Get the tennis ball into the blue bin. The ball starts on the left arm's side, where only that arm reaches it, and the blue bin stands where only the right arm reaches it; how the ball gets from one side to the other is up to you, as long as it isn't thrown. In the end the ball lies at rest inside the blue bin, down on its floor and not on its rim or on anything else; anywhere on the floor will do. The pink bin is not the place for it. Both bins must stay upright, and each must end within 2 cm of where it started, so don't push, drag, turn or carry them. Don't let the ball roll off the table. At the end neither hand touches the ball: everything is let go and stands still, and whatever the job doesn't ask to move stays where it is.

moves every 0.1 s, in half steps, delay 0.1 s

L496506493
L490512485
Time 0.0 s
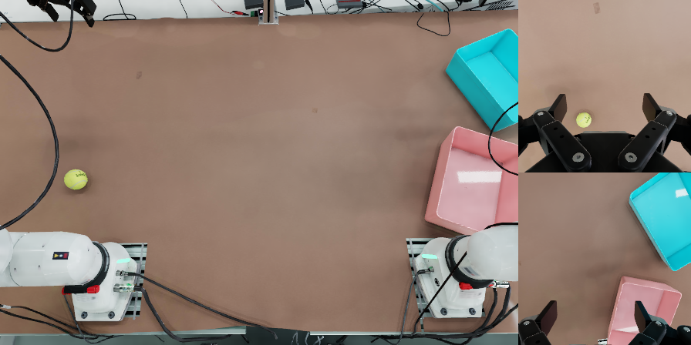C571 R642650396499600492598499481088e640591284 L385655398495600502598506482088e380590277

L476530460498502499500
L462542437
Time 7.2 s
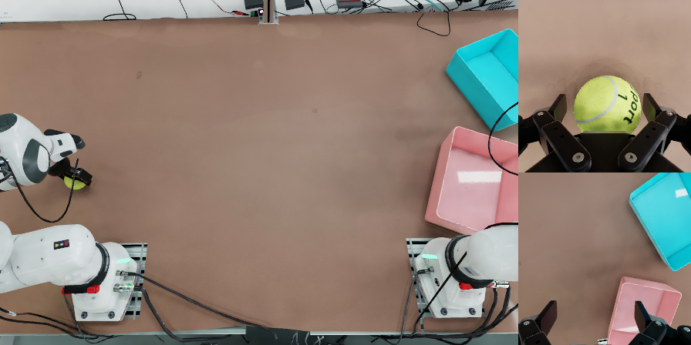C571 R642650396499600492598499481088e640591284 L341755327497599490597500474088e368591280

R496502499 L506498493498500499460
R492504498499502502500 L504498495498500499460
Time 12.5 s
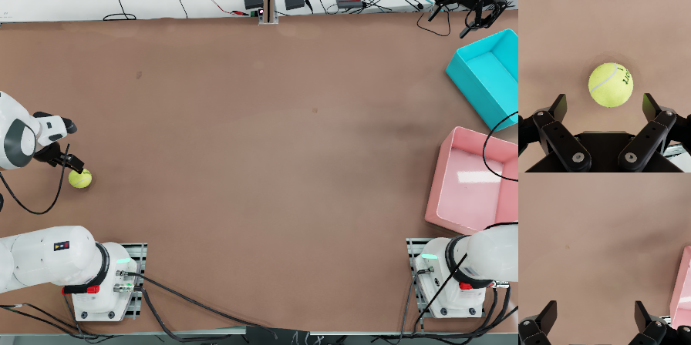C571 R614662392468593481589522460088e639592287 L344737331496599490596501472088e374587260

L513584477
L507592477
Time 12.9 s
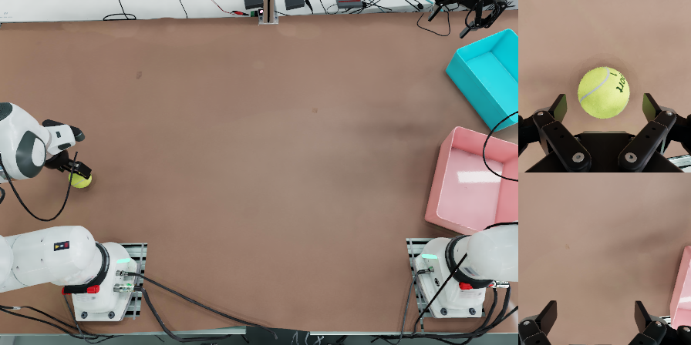C571 R614662392468593481589522460088e639592287 L346746329496600492595501470088e372588267

L496552491496494501500
L495538495496494501500
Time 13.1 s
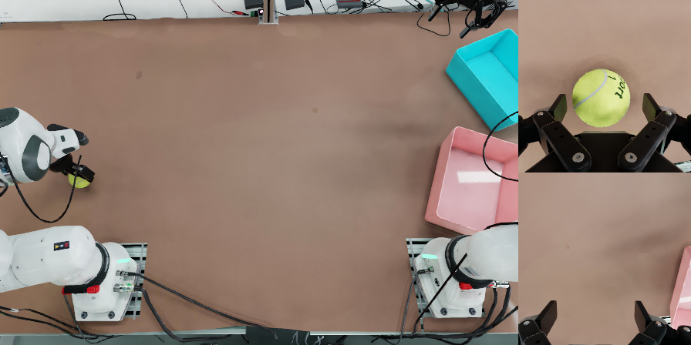C571 R614662392468593481589522460088e639592287 L347750328496600491595501470088e371589272

L492526498498494501500
L492518500498492501500
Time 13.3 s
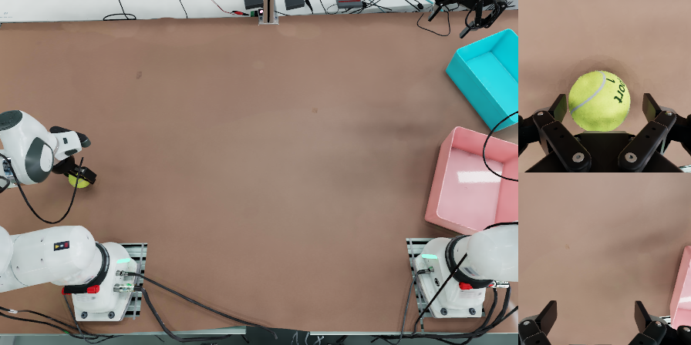C571 R614662392468593481589522460088e639592287 L347753327497599490595500470088e370590275

L494514500498492501500
L494512500498494501500
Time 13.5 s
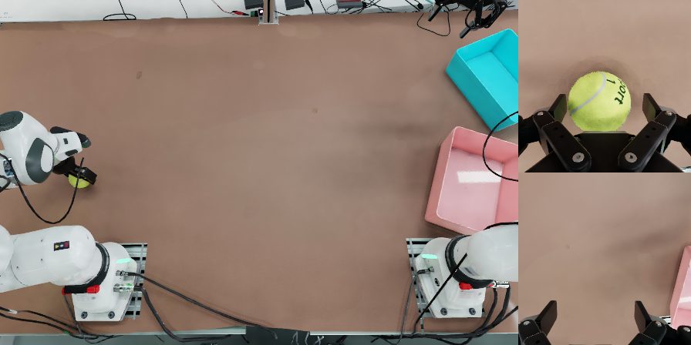C571 R614662392468593481589522460088e639592287 L347753327497599491595500470088e370590276

L494512500498494501500
L494512500498494501500
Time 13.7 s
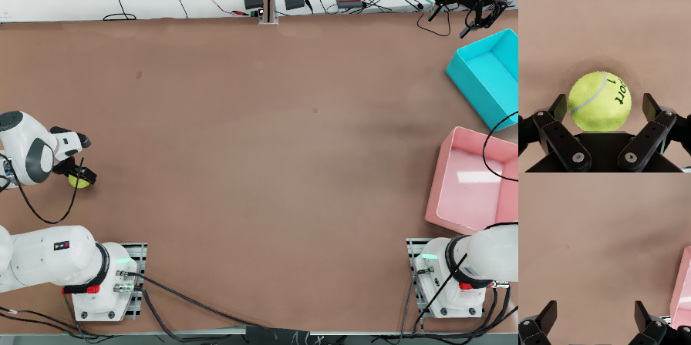C571 R614662392468593481589522460088e639592287 L347753327497599491595500470088e370590276

L494512500498494501500
L496510501
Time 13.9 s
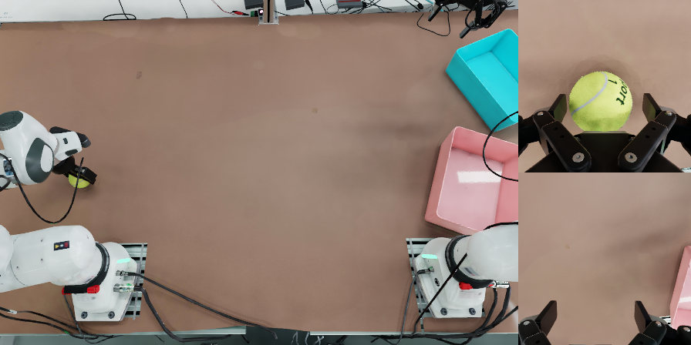C571 R614662392468593481589522460088e639592287 L346753327496599490596501471088e370590276

L498508499
L500504500
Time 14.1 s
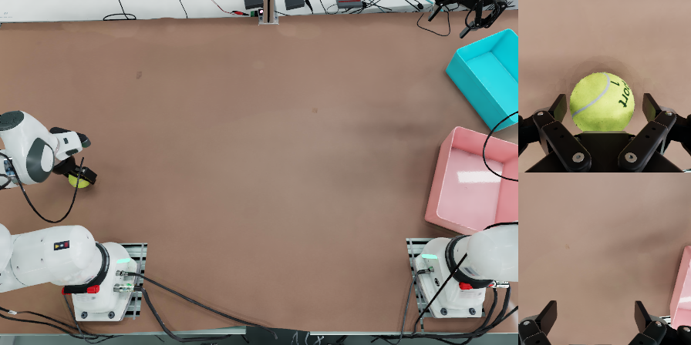C571 R614662392468593481589522460088e639592287 L346754327496599489596501472088e370590278

hold
hold
